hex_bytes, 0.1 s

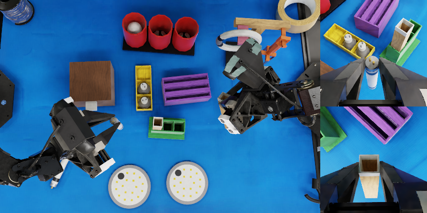R 172 626 127, -42 89 17, 63 15 76, 21. L -74 586 72, 67 57 48, 58 0 -81, 14. Camera 757, 4 98 17, 100 -4 0

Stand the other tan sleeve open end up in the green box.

8DE71A7DE8C49416B8BB5800800800800800800FFF
